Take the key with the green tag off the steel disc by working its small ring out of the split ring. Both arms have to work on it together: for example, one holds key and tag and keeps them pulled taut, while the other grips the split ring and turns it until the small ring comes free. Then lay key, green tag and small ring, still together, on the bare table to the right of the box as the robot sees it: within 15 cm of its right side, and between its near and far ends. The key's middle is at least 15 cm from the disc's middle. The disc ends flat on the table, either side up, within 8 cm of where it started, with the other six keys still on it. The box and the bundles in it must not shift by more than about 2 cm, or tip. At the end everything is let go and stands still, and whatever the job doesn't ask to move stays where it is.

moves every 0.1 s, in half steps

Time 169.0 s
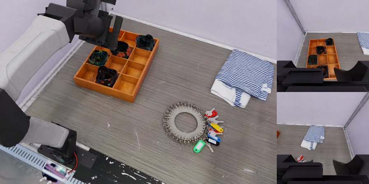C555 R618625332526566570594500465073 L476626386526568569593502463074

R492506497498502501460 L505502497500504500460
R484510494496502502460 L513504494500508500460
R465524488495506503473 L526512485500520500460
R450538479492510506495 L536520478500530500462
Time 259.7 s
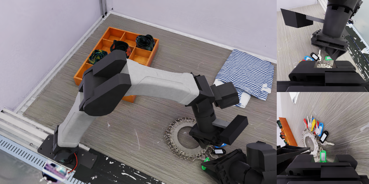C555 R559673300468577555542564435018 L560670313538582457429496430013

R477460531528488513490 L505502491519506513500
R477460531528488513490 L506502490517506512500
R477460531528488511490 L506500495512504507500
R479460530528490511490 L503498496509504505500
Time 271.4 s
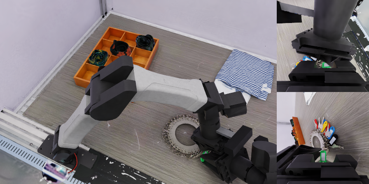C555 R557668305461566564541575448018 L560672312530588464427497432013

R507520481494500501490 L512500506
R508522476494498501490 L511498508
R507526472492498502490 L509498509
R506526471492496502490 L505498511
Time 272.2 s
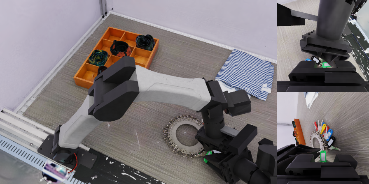C555 R560669305462564567540576450018 L563671312532587462427498432013

R496528469486496502490 L494506512
R497528470485496501490 L496510511
R497528470485496501490 L496514511504498505500
R497528470485496501490 L498518510504498505500
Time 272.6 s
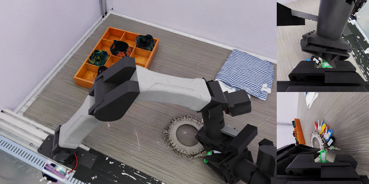C555 R560669304462564567541577450018 L563671312532587462426497432013

R497526470486498502490 L499520507504498505500
R496526473486498502490 L499522507504498505500
R496524473486498502490 L499522507505498502500
R497522475486498502490 L500520509505498502500
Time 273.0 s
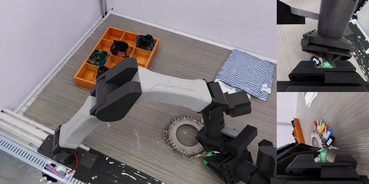C555 R560670304462564566541576450018 L563672312532587462426497432013

R498522477487498502490 L498518510505498502500
R497522475487498502490 L498518510505498502500
R497522475487498502490 L498518510505498502500
R497522475487498502490 L498518510506498504500
R497522475487498502490 L498518510506498504500
R498522477487498502490 L496518511505498502500
R496520478487498502490 L496516511505498502500
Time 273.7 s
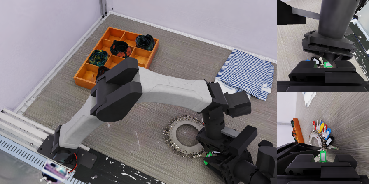C555 R560670303462565566541576449018 L564673312532587462426497432013

R497518479489498501490 L495516509506498504500
R498518481490498503490 L494516510504498505500
R498518481490498503490 L494516510504498505500
R498518481490498503490 L494516510504498505500
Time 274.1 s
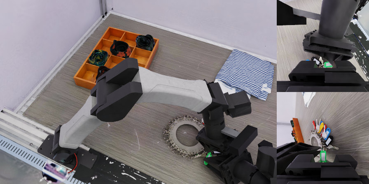C555 R560670303462565566541576449018 L564673312532587462426497432013

R496516482489498501490 L494516510504498505500
R496516482489498501490 L494514510504498505500
R498516481489498501490 L494514510504498505500
R499516483491498500490 L493512508504498505500
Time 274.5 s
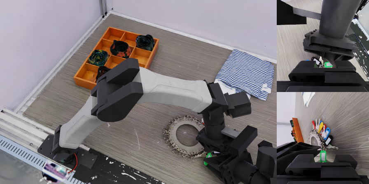C555 R560671303462565565540575448018 L564673312532587462426497432013

R499516483492498502490 L493512508504498505500
R497514484492498502490 L491510509504498505500
R497514484492498502490 L491510509504498505500
R498514486491498500490 L491510509504498505500
R498514486491498500490 L491510509504498505500
R498514486491498500490 L491510509504498505500
R499514485491498500490 L491510509504498505500
R499514485492498502490 L493510508504498505500
R498512486492498502490 L492510506
R498512487494500501490 L493508503
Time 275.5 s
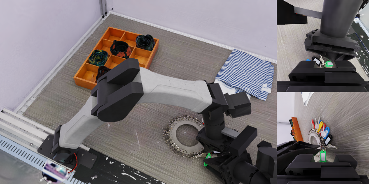C555 R560671302461566564541575448018 L564674312532587463427498432013

R499512489494500501490 L492508502
R498512487494500501490 L492508502
R499512489494500501490 L492508502
R498512487494500501490 L492510502
R499512489494500501490 L489514501
R499512489494500501490 L489516501
R499512489494500501490 L487520502
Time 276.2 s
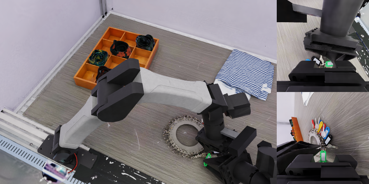C555 R560671302461566564541575448018 L564674312532587463427498432013

R499512489494500501490 L487518502
R498512487494500501490 L489514501
R499512489494500501490 L491510500
R500508491 L494504501
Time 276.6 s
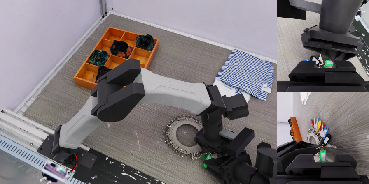C555 R560672301461567563541574447018 L563676312531588463427497432013

R499504494 L495504503
R499504494 L494504501501500502486
R500504496 L494504501501500502486
R500504496 L494504501
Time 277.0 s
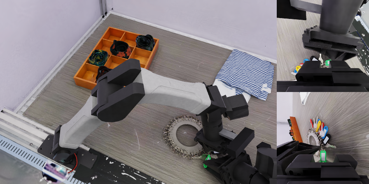C555 R560672301461567563541574447018 L563676312531588463427497432001

R500502496 L494504501
R500504496 L494504501
R500504496 L494504501
R500504496 L495504503
R500504496 L495504503
R500502496 L494504501
R500504496 L494502501
R500502496 L494504501
R498502496 L494504501
R498504496 L495502503
R500504496 L495504503
R500502496 L494504501
R498502496 L494502501
R498502496 L494504501
R500504496 L495502503
R500504496 L495502503
R498502496 L494502501
R498502496 L494502501
R500502496 L494504501
R500502496 L495504503
R498502496 L494504501
R498504496 L494504501
R500502496 L494504501
R500502496 L494502501
R498504496 L495502503
R498504496 L495504503
R500502496 L495502503
R500502496 L494504501
R498502496 L494502501
R498504496 L494504501
R498502496 L494502501
R498502496 L494502501499500498498
R499502498 L493502503496500495498
R498502501 L494502505489500490498
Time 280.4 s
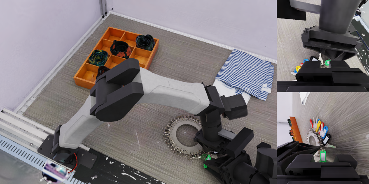C555 R560672301461567563541574447018 L563676312533587462427498432001

L494502505482500486498
R498500505 L495500507478500482498
R498496510 L494500512475500481498
R497496512 L494500512474500479498
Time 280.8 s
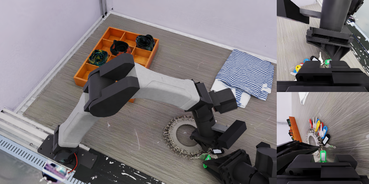C555 R560673301461568562541574446018 L563676312541578452427497432001

R498494514 L495500513476502478498
R497490517 L495498513476502478498
R497488517 L496498515478500477498
R498486519 L497498517478500477498
